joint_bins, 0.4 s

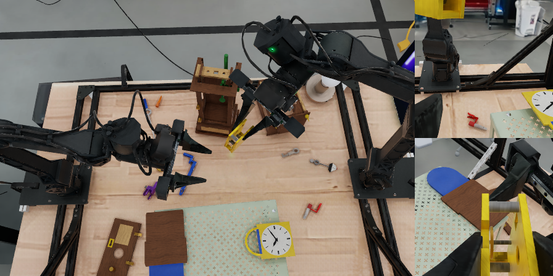R joints -18 95 111 -62 -49 -48, 0 -51 401, -57 67 -47, 70 70 14, 24. L joints -1 74 48 18 10 -3, -40 32 310, -19 -97 -14, -98 19 7, 66. Camera -287 1 1009, 41 3 -91, -1 -100 -4

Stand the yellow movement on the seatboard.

146 140 119 128 114 88 0 128 134 122 146 153 142 212
